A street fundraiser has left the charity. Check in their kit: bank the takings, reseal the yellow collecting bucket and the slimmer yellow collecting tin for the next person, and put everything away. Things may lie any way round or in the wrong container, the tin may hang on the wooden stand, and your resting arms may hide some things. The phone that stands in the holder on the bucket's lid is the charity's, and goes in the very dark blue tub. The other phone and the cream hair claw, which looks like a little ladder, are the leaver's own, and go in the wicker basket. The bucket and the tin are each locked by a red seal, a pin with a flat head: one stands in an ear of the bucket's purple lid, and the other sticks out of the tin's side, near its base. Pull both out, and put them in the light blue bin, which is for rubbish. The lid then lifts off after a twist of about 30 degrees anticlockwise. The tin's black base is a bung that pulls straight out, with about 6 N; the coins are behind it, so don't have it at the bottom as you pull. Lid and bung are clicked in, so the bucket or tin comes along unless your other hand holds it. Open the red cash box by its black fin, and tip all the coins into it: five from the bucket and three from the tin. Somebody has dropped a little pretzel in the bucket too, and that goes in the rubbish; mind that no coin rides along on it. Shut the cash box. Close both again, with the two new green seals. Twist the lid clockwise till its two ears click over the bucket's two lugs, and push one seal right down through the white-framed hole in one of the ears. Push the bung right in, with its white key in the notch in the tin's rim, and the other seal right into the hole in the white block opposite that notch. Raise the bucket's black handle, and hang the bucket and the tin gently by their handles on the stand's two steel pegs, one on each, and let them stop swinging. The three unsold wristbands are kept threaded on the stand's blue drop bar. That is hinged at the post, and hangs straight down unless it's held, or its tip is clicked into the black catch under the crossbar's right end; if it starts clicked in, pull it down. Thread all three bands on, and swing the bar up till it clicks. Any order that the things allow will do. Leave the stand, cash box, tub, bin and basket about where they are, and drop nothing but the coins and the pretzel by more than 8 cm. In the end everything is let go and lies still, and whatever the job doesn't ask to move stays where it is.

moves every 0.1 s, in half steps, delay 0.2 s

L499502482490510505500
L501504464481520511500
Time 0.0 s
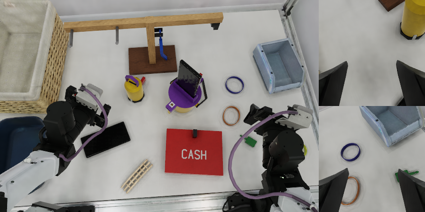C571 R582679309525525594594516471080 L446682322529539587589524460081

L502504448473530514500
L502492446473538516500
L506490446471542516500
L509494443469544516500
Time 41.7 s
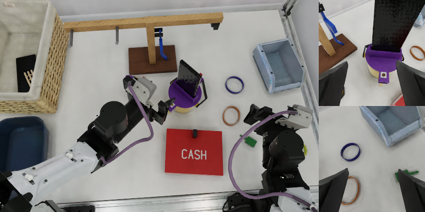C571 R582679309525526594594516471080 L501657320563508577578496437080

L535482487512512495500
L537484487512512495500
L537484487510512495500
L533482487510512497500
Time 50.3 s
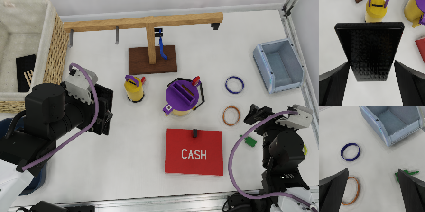C571 R582679309525526594594516471080 L454658305537563568590493458074

L429512458481500507490
L444502467488500505490
L445500465488502505490
L445498465486502505490
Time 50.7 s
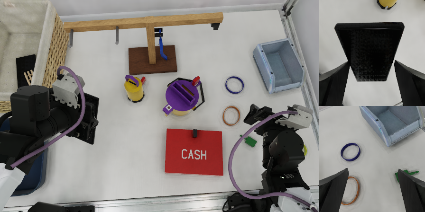C571 R582679309525526594594516471080 L443663301530572562593493463074

L431500464484500505490
L446494472490500503490
L448500470486502503490
L446506468482504505490
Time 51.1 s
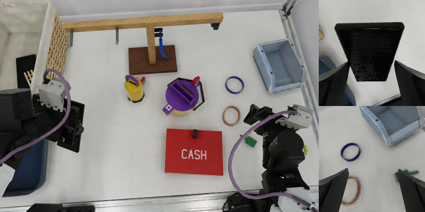C571 R582679309525526594594516471080 L432666296524579556595495468074

L433510464479500506490
L448506472484502505490
L448508468484502505490
L442508467482502505490
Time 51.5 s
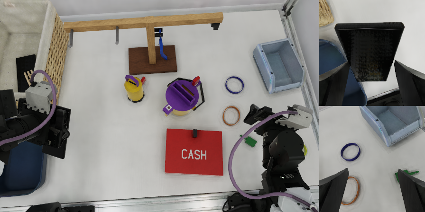C571 R582679309525526594594516471080 L422668292518585549596496472074

L425512464479496508490
L442508469483498507490
L443510465481500507490
L439508465479498508490
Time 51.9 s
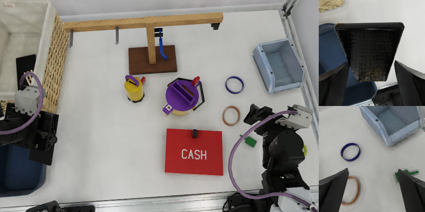C571 R582679309525526594594516471080 L412671289513590542597497475074

L425512462477496510490
L439510465479496508490
L449508466481498507490
L458502469483500507490
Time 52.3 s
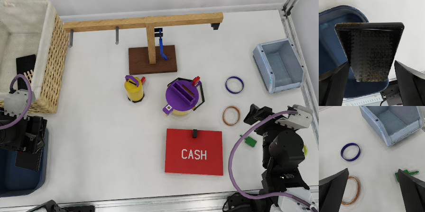C571 R582679309525526594594516471080 L403674286509593535598499478074

L458500471486498505490
L464500471486498505490
L470500474488498503490
L478498476488498501490
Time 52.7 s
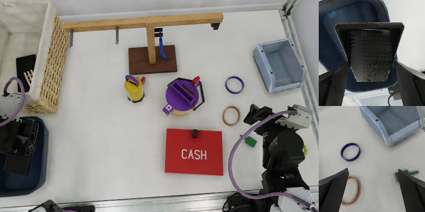C571 R582679309525526594594516471080 L395676282504596528598502480074

L482498478490498501490
L484496479490498501490
L484496477490498499490
L482496478490498499490
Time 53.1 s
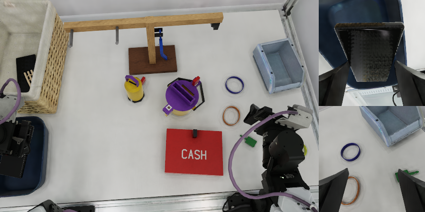C571 R582679309525526594594516471080 L391677281501597524598504481074

L486496479492498499490
L493494481492498499490
L499492482494500498490
L501492484494500498490
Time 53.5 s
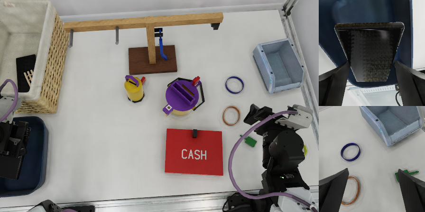C571 R582679309525526594594516471080 L388678280500598522598505481074

L503492484494500496490
L503492484494498496490
L503494486
L503496490
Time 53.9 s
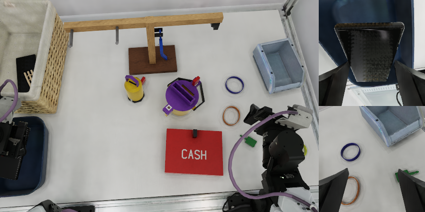C571 R582679309525526594594516471080 L388678280499598522598505481074

L505500492
L502500496
hold
hold
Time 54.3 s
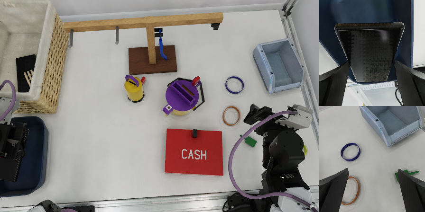C571 R582679309525526594594516471080 L388677278500598520598503482074

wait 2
L500522502
L500546500500500500490
L502574498
L502600496
L502580498
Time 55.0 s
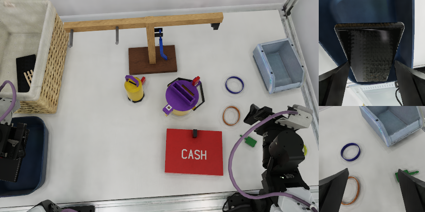C571 R582679309525526594594516471080 L388679278501598519598503482074

L498562504
L493546509506500504490
L496542506
L500542498
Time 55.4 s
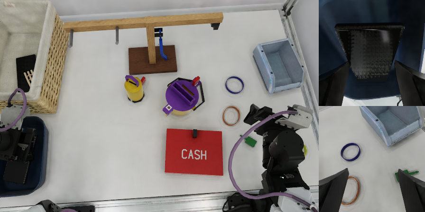C571 R582679309525526594594516471080 L388690278502598517598501482074

L504534494
L504526494
L504520494500500500514
L505518492498500500507
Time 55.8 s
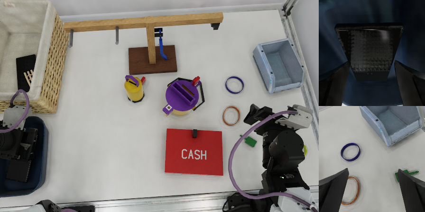C571 R582679309525526594594516471080 L388693279501598519598502482074

L507518491498500500507
L507518489
L509518489
L509516489
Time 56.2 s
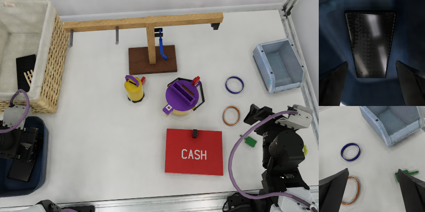C571 R582679309525526594594516471080 L387694279500598520598503482080

L505510492
L502468498
L502432500
L512396501
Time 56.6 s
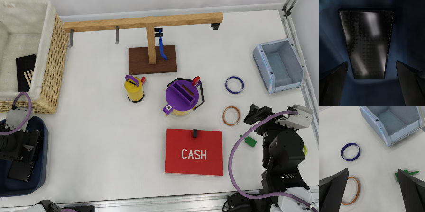C571 R582679309525526594594516471080 L388696278501598519598502482080

L520368506
L552386502500498500500
L583418497494496498500
L603446490488494495500
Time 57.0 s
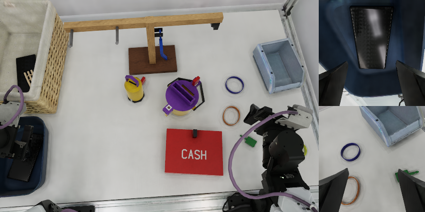C571 R582679309525526594594516471080 L387684280499598521598505482080

L575462488490492495500
L569462492494488498500
L570460500498486500500
L586456505500488502500
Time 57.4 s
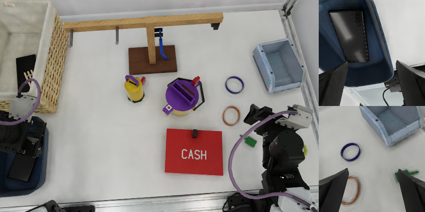C571 R582679309525526594594516471080 L400678280501599517598502478080

L570460508502490502500
L566462503502486502500
L568466503502484502500
L586466507502486502500
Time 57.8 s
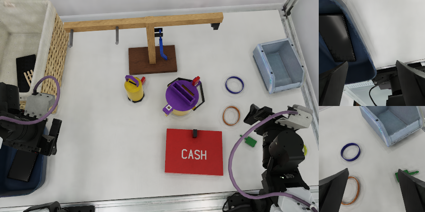C571 R582679309525526594594516471080 L411675281501599515597502477080

L570468508504488502500
L568468507504484502500
L570472506504482502500
L584474509504486502500
